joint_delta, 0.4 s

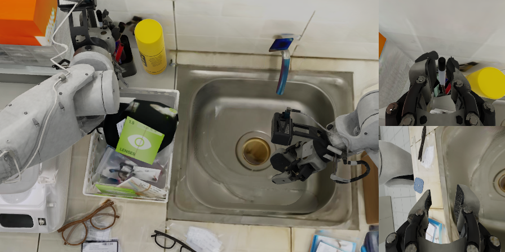R joints -1 -35 -9 -78 33 -53 73, 377 -190 140, -32 70 -64, 81 -15 -57, 38. L joints -20 -65 35 -76 -48 39 8, 695 191 235, 87 6 -49, 9 -100 3, 12. Camera 235 -3 1118, 24 0 -97, 1 -100 0

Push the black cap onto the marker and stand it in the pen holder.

R500500500500500500500501 L515499510519516456496488
